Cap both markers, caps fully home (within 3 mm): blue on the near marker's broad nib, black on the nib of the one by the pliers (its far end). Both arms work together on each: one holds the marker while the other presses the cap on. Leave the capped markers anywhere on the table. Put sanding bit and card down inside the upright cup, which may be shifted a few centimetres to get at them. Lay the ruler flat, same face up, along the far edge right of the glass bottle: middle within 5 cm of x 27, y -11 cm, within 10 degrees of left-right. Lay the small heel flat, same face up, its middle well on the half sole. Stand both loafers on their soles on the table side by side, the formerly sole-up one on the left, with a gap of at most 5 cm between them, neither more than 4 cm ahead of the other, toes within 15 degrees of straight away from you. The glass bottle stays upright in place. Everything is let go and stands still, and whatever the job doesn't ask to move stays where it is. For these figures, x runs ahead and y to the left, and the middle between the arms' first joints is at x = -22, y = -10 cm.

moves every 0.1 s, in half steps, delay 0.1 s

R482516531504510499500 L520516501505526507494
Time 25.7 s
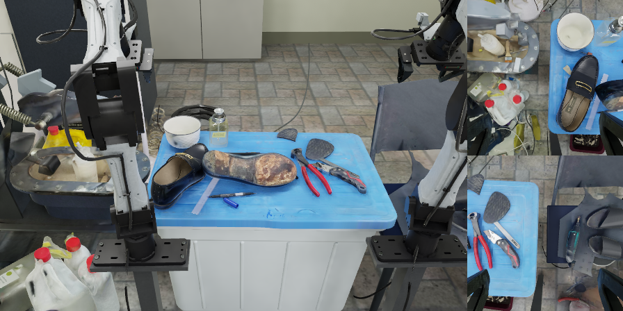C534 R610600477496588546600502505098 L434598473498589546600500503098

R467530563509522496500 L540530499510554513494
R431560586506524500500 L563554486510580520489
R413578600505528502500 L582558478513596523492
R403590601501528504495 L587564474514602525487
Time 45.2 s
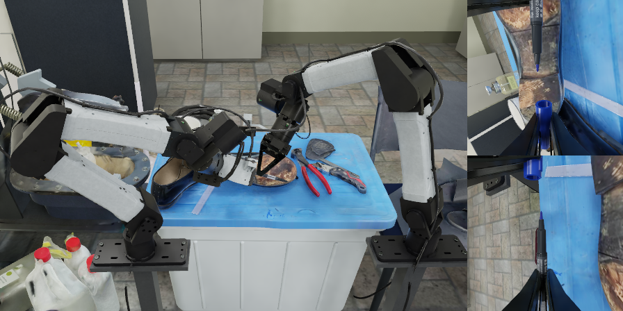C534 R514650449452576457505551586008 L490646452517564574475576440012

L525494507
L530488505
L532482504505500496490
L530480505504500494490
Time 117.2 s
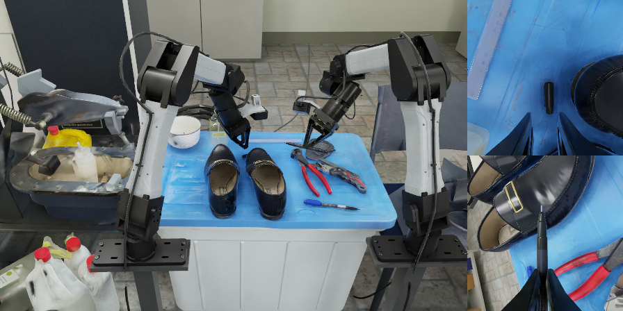C534 R546650478441573466533561572009 L506664503536593510538495408025

L517548495
L505544491
L499540492497498503500
L495534493
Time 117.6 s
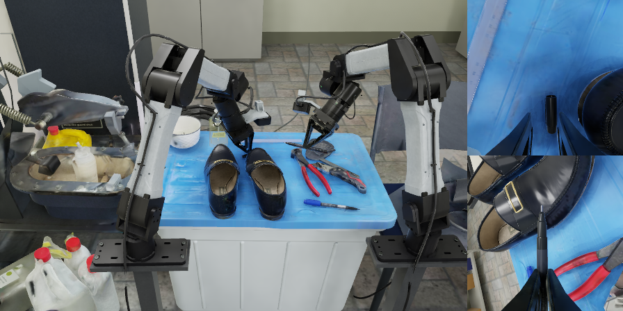C534 R546649478441573466533561572009 L508669504536593510538496407025

L493530494
L495524493
L496520491
L498520490
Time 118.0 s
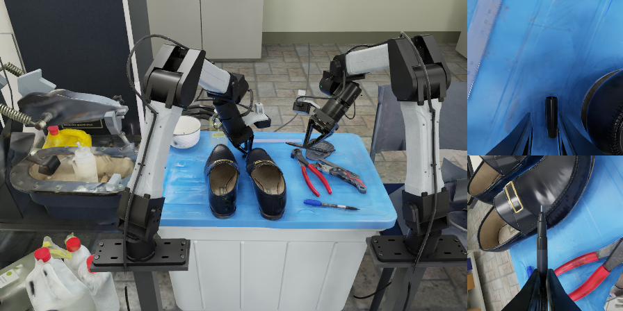C534 R546649478441573466533561572009 L508671504536593510538496407025

L498520490
L498520490
L496518491
L495516493
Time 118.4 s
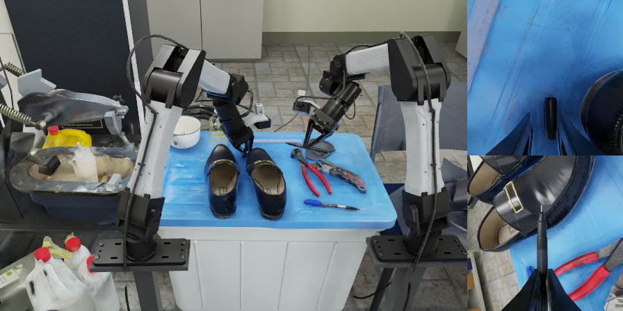C534 R546649478441573466533561572009 L508672503536593510538495407025

L497506499
L500502500498498501475
L500502500498500501475
L501500497497500499490
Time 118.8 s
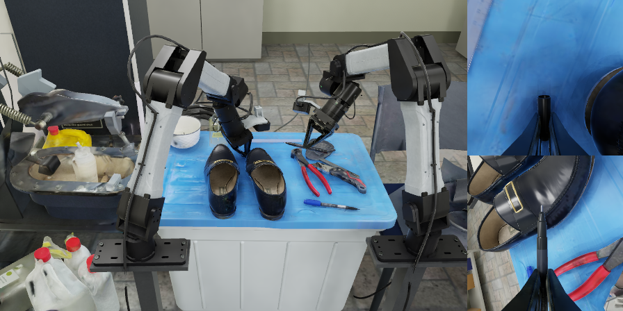C534 R546649478441573466533561572009 L507673503535593510538496408010

L499500498497500499490
L499500498498500501490
L500474494
L498446490496504501490
L501404497516528498490
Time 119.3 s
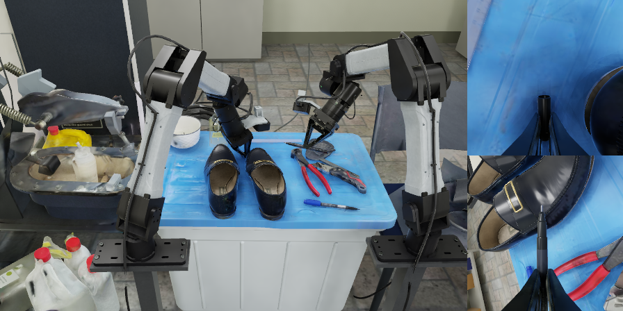C534 R546650478441573466533560572009 L507673503534594509538495408010

L507368508540554493490
L519344510562572488490
L530330512576582485490
L551354493583586482490
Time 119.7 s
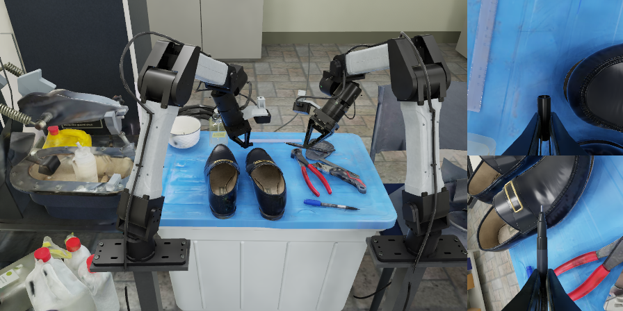C534 R546650478441573466533560572009 L507660503536592513518507402010

L569388473584588484490
L584436441574582486490
L590458429568576486490
L568478445547552488490
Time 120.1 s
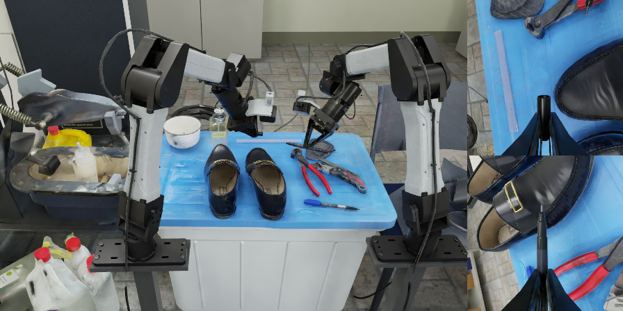C534 R546650478441573466533560572009 L515651495548585524481536409010

L548488470530532490490
L535474497523516488490
L529466503517510489490
L523464504515508490490
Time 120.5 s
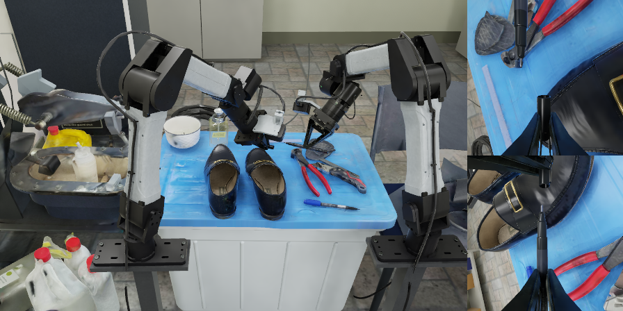C534 R546650478441573466533560572009 L521654487553582523467545417010

L519466503513506490490
L515466505512506491490
L512468504512504493490
L510470504510504494490
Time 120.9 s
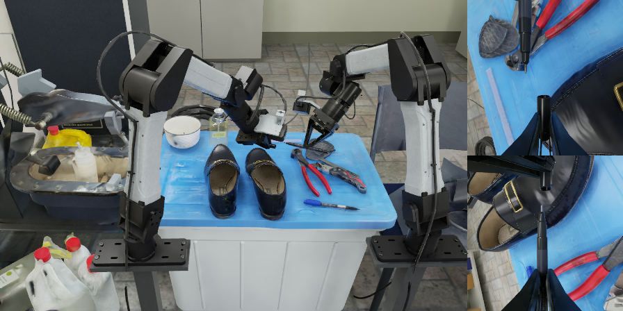C534 R546650478441573466533560572009 L522654488553581524467546418010

L510470504510504494490
L508470503510504494490
L508472503509504494490
L505478502507502495490
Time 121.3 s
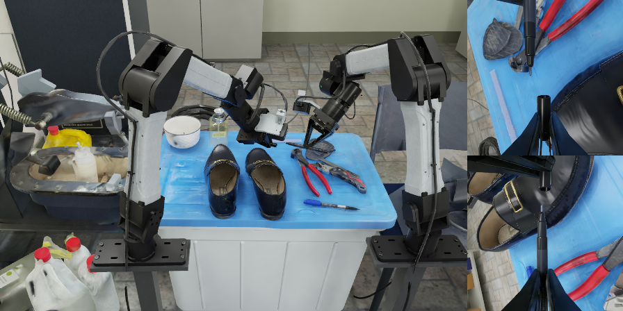C534 R546650478441573466533560572009 L523652488555580525466549419010

L504490499
hold
hold
hold
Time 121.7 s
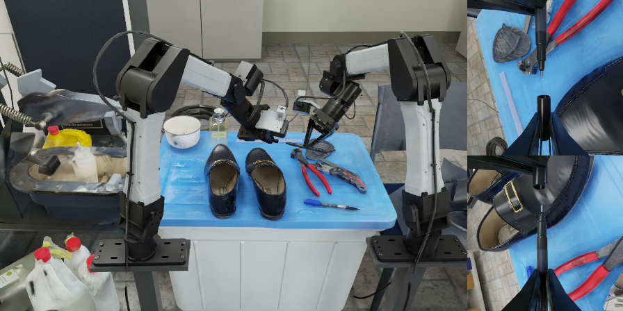C534 R546650478441573466533560573009 L524650488556578527466551421010

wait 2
L503500501
L505500502
L507500501
L509498501
L511498500
L513498501
L512498502
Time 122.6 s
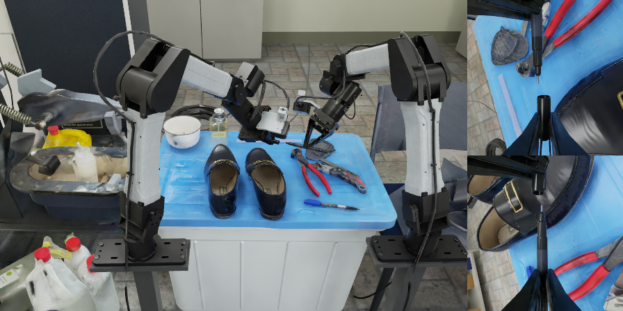C534 R546650478441573466533560573009 L525650487556578526465551421010

L512498504
L510498504
L510498504
L510498504
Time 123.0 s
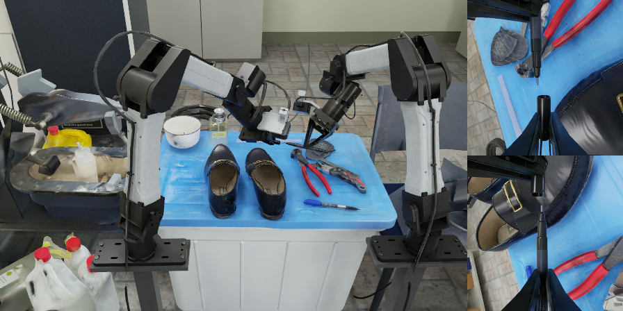C534 R547650478441573466533560573009 L525650487556578526465551421010

L510498504
L510498504
L510498504
L510500503
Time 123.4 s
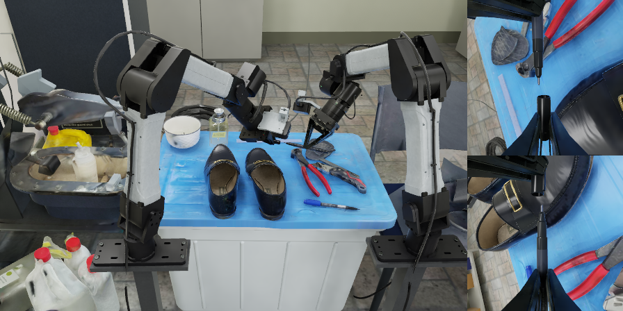C534 R547650478441573466533560573009 L525650487556578527466551421010

L508504499
L506506498
L504502499
hold
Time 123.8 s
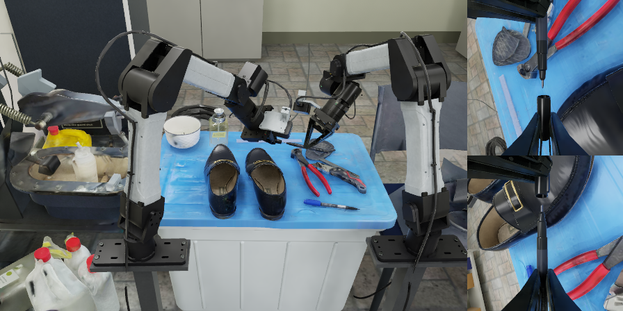C534 R547649478441573466533560573009 L526650488556578527467551421010

hold
L496502501
L496502501
L496502501
L496502500
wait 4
L500502496
L502502495
L503502497
L503502497
L505502496
L509502494
L510502494
L514502492
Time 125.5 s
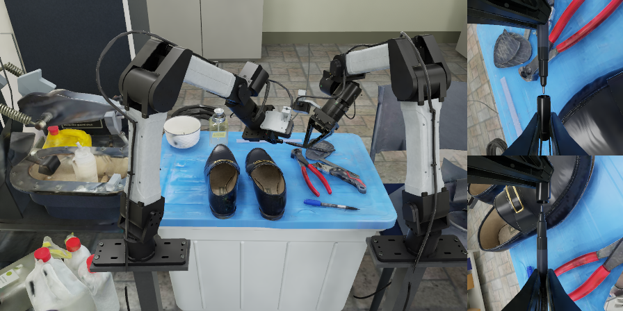C534 R546649478440573466533560573009 L527650487557578527467552421010

L518502491
L523502488
L526500485
L534500482
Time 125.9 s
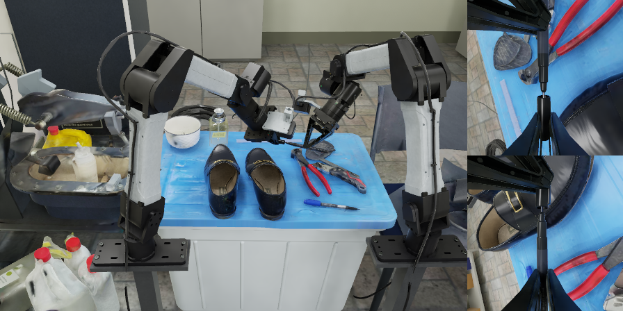C534 R547649478441573466533560573009 L529650487556578527467551421010

L536498483
L538498483
L544496480
L540496482
